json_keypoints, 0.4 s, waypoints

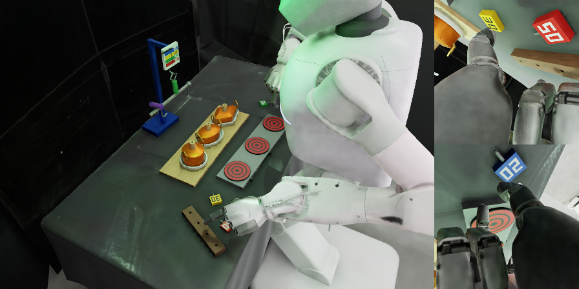R 242 -250 45, -18 8 -98, -64 -76 5, 25, tips -44 -79 198, -41 -111 196, -24 -79 95, -4 -82 90, 15 -87 80. L 228 350 45, 52 -21 -83, 38 93 0, 88, tips -59 49 197, -59 154 196, -25 78 98, -4 80 93, 15 85 83. Camera -16 879 870, 32 -66 -68, -90 -43 -2
{"right": {"points": [263.2, -259.8, 163.1, 256.2, -232.6, 44.2, 227.2, -267.1, 46.7], "thumb": [-44.0, -78.7, 197.6], "index": [-41.2, -111.3, 196.5], "middle": [-23.8, -79.3, 95.3], "ring": [-4.0, -81.5, 90.3], "little": [15.0, -87.0, 80.5]}, "left": {"points": [165.1, 375.2, 144.3, 247.9, 399.7, 45.0, 207.4, 299.6, 45.3], "thumb": [-59.2, 49.1, 196.9], "index": [-58.9, 153.7, 196.4], "middle": [-25.3, 78.3, 97.7], "ring": [-4.0, 79.8, 93.2], "little": [14.8, 84.7, 82.9]}}

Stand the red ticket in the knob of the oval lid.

{"right": {"points": [223.8, -282.4, 157.6, 216.2, -240.3, 42.9, 181.5, -273.4, 43.1], "thumb": [-43.7, -79.4, 197.4], "index": [-40.9, -110.5, 196.2], "ring": [-4.0, -81.5, 90.4]}, "left": {"points": [165.1, 375.4, 144.2, 248.2, 400.7, 44.9, 206.9, 298.7, 45.3], "thumb": [-59.1, 49.5, 197.0], "index": [-58.6, 153.1, 196.5], "middle": [-25.2, 78.2, 97.8], "ring": [-4.1, 80.0, 93.1]}}
